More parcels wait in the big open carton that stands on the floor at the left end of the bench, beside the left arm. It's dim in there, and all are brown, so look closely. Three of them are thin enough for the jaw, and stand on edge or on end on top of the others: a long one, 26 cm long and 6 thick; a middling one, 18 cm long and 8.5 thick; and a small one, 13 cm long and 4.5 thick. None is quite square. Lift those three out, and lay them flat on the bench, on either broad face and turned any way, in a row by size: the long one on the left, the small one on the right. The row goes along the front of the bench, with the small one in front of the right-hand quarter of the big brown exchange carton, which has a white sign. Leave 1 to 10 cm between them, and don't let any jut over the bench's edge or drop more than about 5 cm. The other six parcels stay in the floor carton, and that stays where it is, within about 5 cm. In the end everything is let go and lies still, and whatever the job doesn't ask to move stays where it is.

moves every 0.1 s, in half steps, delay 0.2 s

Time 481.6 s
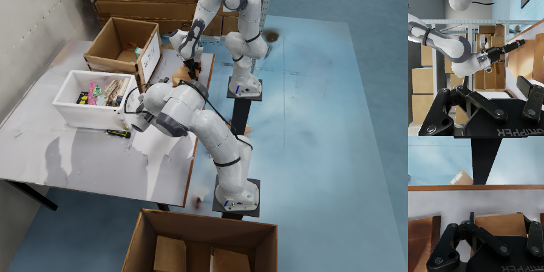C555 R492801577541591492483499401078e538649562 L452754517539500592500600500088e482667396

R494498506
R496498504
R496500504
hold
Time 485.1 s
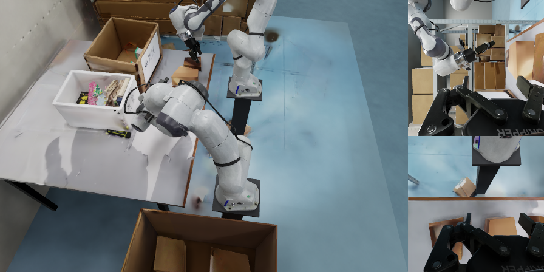C555 R495772588542590489483496401088e572653597 L452754517539500592500600500088e482667396

R501498510510500501500e504498494
R501498512508500502500
R503500510506500500500
R504502506
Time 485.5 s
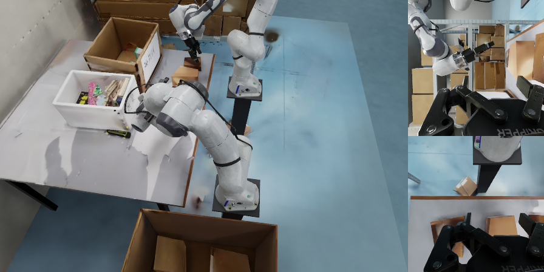C555 R494771589542591491484498401088e572653597 L452754517539500592500600500088e482667396

R504504502
R502504500
hold
hold
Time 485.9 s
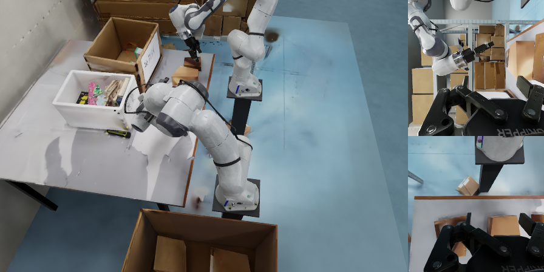C555 R495771590542591493484500401088e573653597 L452754517539500592500600500088e482667396

hold
hold
hold
hold
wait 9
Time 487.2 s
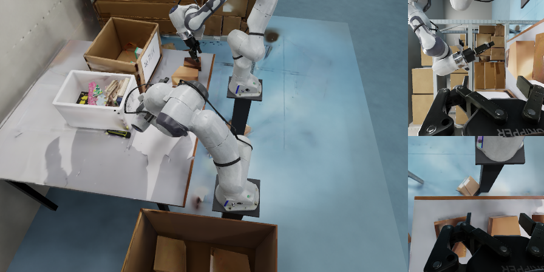C555 R495771590542591493484500401088e572653596 L452754517539500592500600500088e482667396

done
